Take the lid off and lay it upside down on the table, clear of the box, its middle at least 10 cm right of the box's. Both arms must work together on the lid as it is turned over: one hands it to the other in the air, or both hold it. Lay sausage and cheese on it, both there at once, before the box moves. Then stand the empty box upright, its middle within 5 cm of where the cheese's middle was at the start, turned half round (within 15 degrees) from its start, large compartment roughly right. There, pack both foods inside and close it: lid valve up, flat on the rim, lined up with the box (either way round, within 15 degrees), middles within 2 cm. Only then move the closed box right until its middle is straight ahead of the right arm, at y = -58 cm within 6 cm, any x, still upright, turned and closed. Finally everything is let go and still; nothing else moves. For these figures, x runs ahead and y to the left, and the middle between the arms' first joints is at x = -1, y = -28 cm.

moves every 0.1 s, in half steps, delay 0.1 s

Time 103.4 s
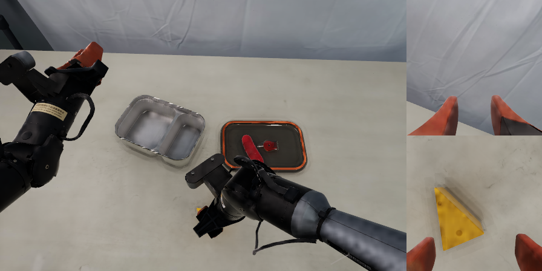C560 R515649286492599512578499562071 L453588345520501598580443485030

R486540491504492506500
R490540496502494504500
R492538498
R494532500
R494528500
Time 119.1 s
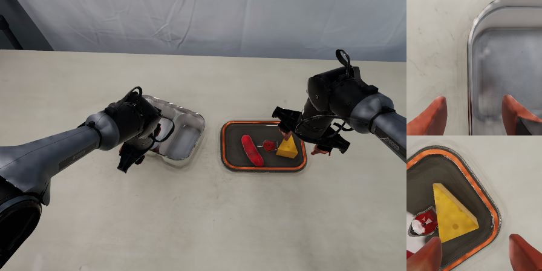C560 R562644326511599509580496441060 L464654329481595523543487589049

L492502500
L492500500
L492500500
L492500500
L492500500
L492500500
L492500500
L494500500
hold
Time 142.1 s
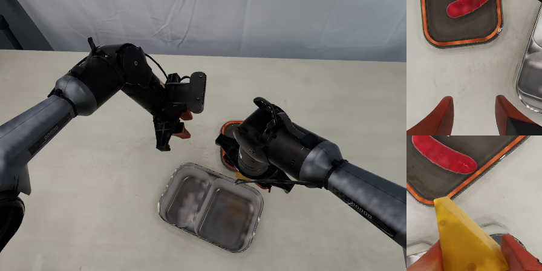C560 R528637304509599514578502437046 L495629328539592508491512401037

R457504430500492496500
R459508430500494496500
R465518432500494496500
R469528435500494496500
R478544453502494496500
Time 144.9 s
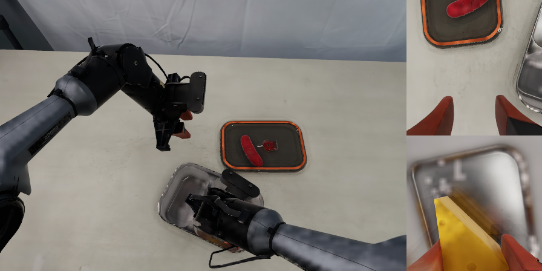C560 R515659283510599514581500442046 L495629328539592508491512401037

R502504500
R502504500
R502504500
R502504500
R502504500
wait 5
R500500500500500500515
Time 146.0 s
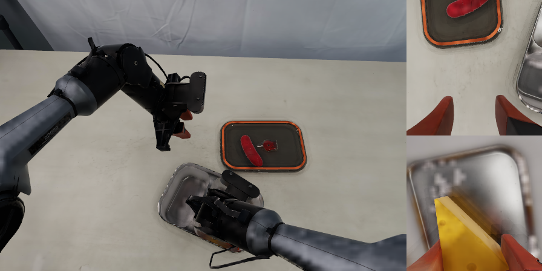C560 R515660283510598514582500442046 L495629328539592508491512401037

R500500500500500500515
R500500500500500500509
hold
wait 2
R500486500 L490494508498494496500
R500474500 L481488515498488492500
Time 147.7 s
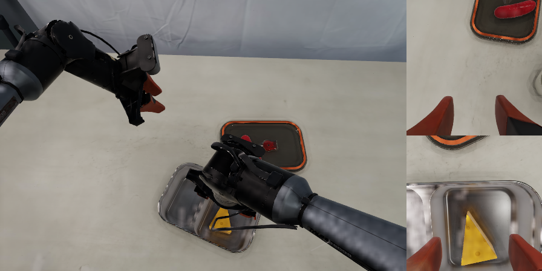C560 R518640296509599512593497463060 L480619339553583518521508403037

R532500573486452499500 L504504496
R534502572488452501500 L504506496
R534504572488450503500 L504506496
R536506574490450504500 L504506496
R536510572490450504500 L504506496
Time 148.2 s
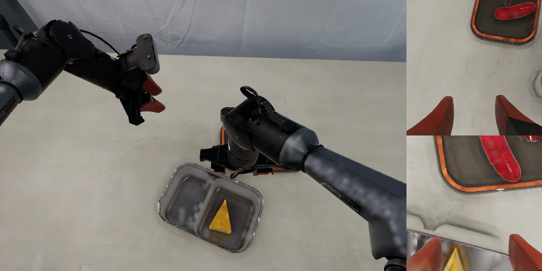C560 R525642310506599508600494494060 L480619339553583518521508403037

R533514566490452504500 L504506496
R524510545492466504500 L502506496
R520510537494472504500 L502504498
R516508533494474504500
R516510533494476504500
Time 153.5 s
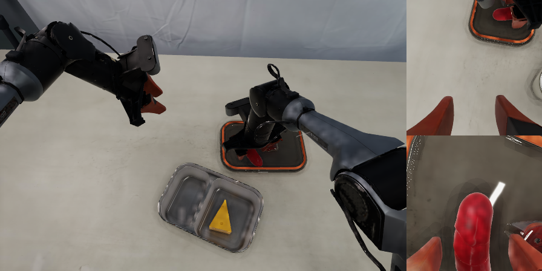C560 R535662330500600500594500535060 L481620339554583517521506402037

hold
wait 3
R500500500500500500495
R500500500500500500495
R500500500500500500490
R500500500500500500490
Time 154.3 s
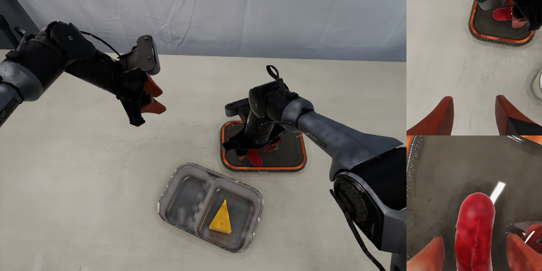C560 R535662329500600500594500535054 L481620339554583517521506402037

R500500500500500500490
R500500500500500500490
R500500500500500500490
R500500500500500500490
R500500500500500500490
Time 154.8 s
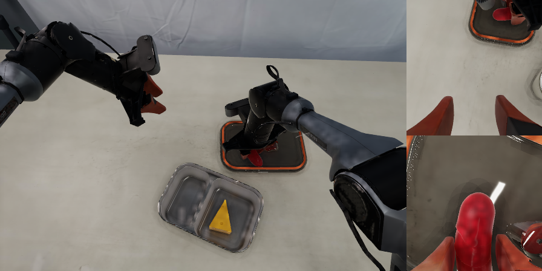C560 R535662329500600500594500535035 L481620339554583517521506402037

R500500500500500500490
R500500500500500500490
R500500500500500500490
R500500500500500500495
R500500500500500500495
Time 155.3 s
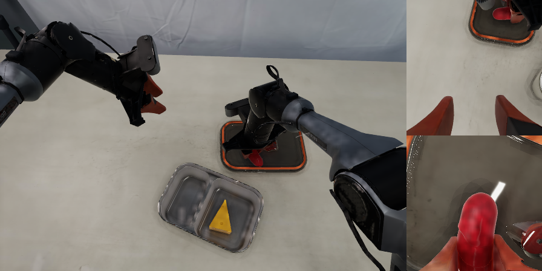C560 R535662329500600500594500535028 L481620339554583517521506402037

R498480502502500500495
R496460502502500502505
R486434501506504504500
R476410503510508504500
R480426501508506504500
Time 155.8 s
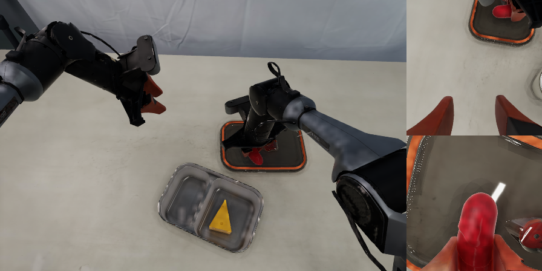C560 R534658330500600501594500534028 L481620339554583517521506402037

R488452501506504502500
R498476498
R502484500
R502484500
R502484500
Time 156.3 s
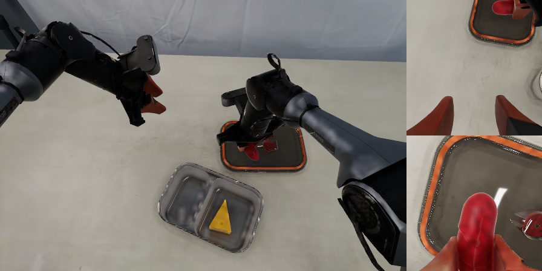C560 R531652330498600504595500531028 L481620339554583517521506402037

R502484500
R502484500
R502486500
R502490502
R502494502
hold
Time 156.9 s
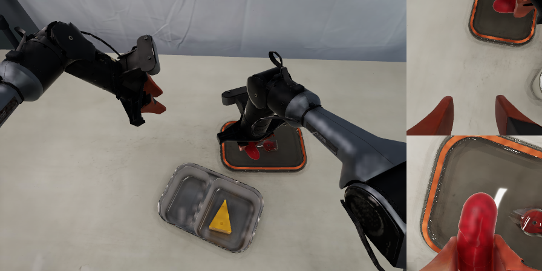C560 R531650330498600504595500531028 L481620339554583517521506402037

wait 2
R492488498502504500500
R482476493504508502500
R467464484504514504500
R457458474506518504500
R446462465504524506500
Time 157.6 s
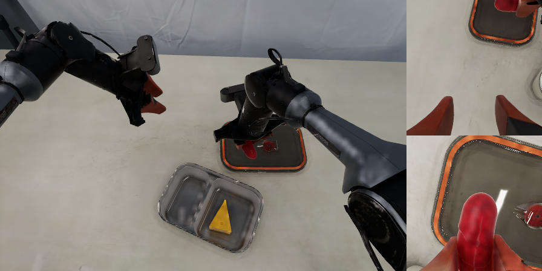C560 R528646328497600506597501526028 L481620339554583517521506402037

R442468457502528506500
R439478447500530506500
R441484441498532504500
R441490439496534504500
R443494439496536504500
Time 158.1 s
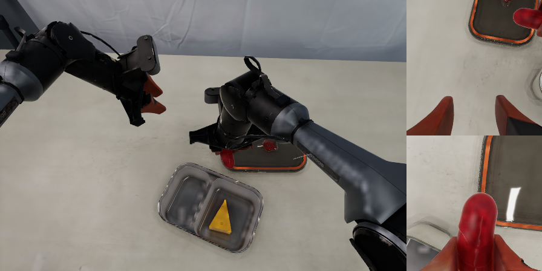C560 R515639319494599510600506507028 L481620339554583517521506402037

R443498439496538504500
R443502439494538504500
R441506441494540504500
R441508443492540504500
R446516451492538502500
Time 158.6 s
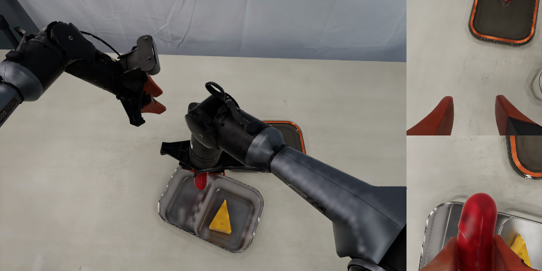C560 R500638305492599508597510478028 L481620339554583517521506402037

R450526458490534500500
R465548470490526496500
R477568477488520493500
R489580486490512490500
R494578492492508492500
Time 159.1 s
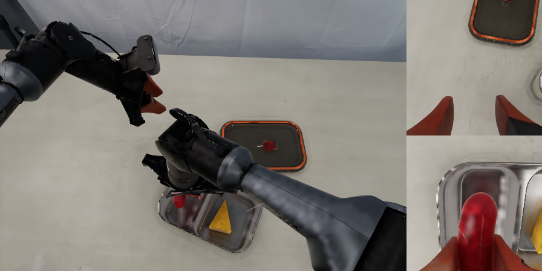C560 R493645298496600504592505461028 L481620339554583517521506402037

R496570496494504494500
R498552498
R498546498
R498544498
R500544498496500496500
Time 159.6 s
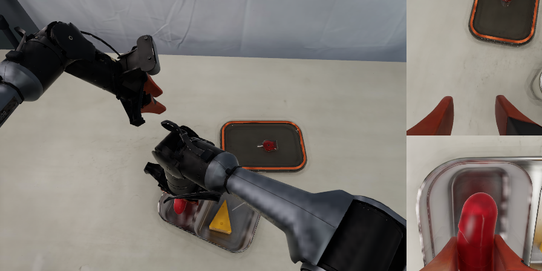C560 R493652298498600502591503459028 L481620339554583517521506402037

R500542498
R500540496
R498536498
R498534498
R500536496
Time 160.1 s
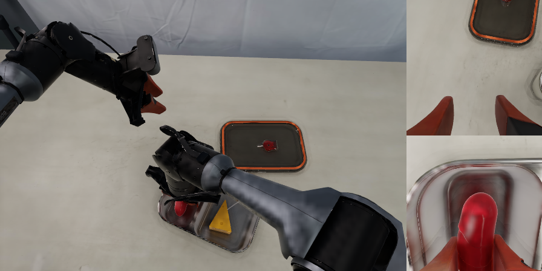C560 R493657298499600501591501459028 L481620339554583517521506402037

R500530496
R500526496
R500522496
R500520496
R502518496
R502518496
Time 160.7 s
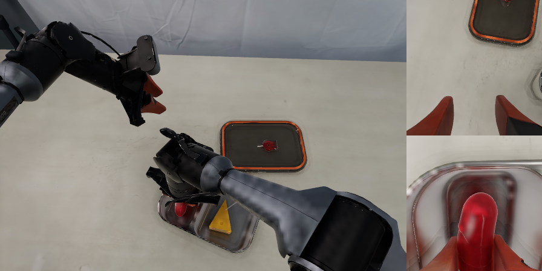C560 R493659298499600501591501459028 L481620339554583517521506402037

R502516496
R500514496
R500512496
R500512496
R500512496
R502512496
R502512498
R502510498
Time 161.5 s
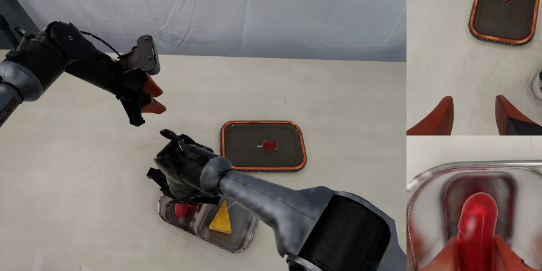C560 R493660298499600501591501459028 L481620339554583517521506402037

R500508498
R500506498
R500506498
R500506498
R500506498
R500506498
R500506498
R500504500
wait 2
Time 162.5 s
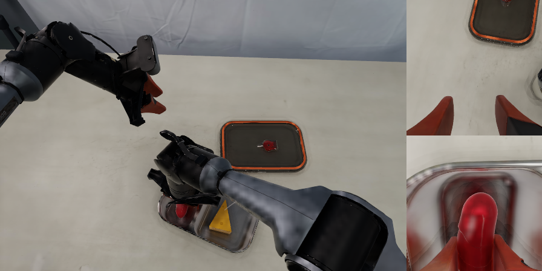C560 R493661298500600501591500459028 L481620339554583517521506402037

hold
hold
R500500498500500498514
R500500498500500498511
R500500500500500500506
hold
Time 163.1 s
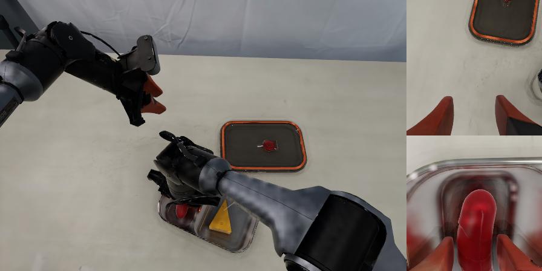C560 R493661298500600500591500459039 L481620339554583517521506402037

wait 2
R500484500
R500468500502500502500
R500444500504500504500
R498424502504500506500
R504412506506500508500
R509412512506500508500
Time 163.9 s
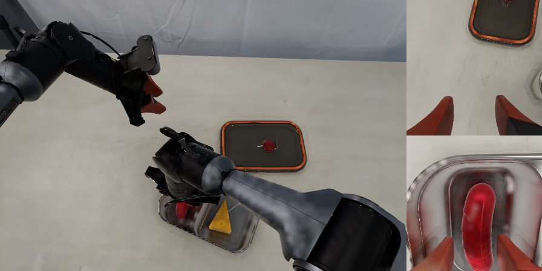C560 R492653298497600503591504460039 L481620339554583517521506402037

R525424527506500506500
R538438540506500504500
R556454549
R567466555504498500500
R575476554502496496500
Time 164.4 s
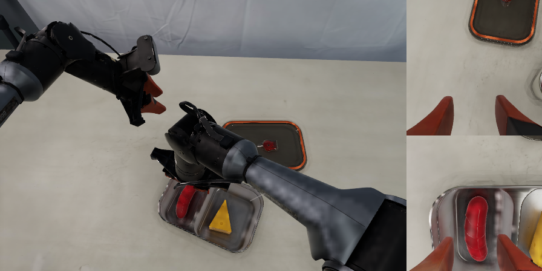C560 R499643306494600506591508459039 L481620339554583517521506402037

R581484552500496494500
R582492546500494494500
R584494544500494494500
R586496542498492494500
R586498542498490494500
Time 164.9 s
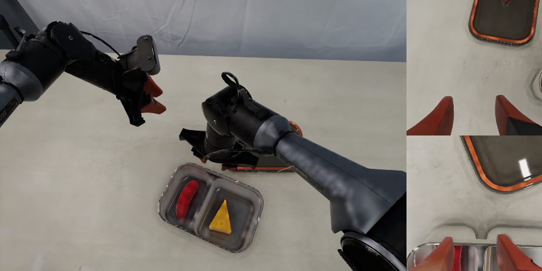C560 R512643315496600506592506461039 L481620339554583517521506402037

R588500538498488494500
R588504534498488492500
R590506532498488492500
R590506532496486494500
R594508530496484494500
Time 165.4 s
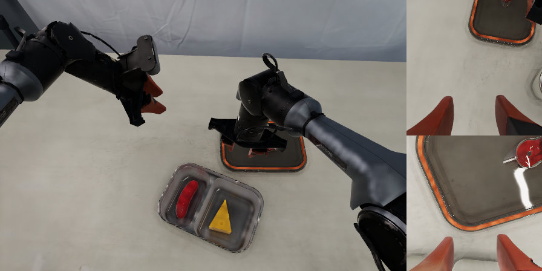C560 R528644323498600504595503468039 L481620339554583517521506402037

R593510528496484492500
R593514526496484492500
R593516524496482492500
R597514523496480492500
R597514523498480492500
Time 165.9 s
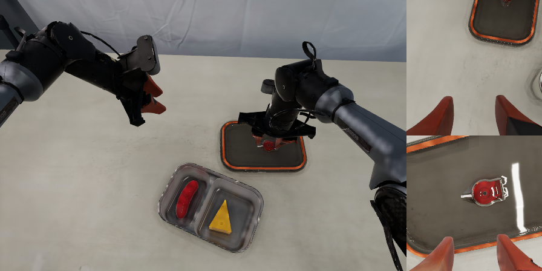C560 R545646329500600502597501477039 L481620339554583517521506402037

R597512523498480494500
R595512523498480494500
R591520520498480494500
R585524520500480494500
R565536517500484494500
